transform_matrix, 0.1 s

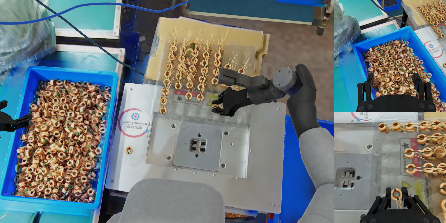R 521 -90 28, 1 71 -71, 100 -2 0, 20. L 362 429 225, 74 -34 -59, -40 -92 3, 72. Camera -99 -4 1291, 42 4 -91, 10 -100 0
right matrix: 0.013 1.000 0.009 0.521 0.708 -0.016 0.706 -0.090 0.706 -0.003 -0.708 0.028; gripper: 0.020
left matrix: 0.548 -0.398 0.736 0.362 -0.210 -0.917 -0.339 0.429 0.809 0.031 -0.587 0.225; gripper: 0.072

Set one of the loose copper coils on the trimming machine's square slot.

right matrix: 0.012 1.000 0.010 0.522 0.705 -0.016 0.709 -0.090 0.709 -0.001 -0.705 0.055; gripper: 0.014
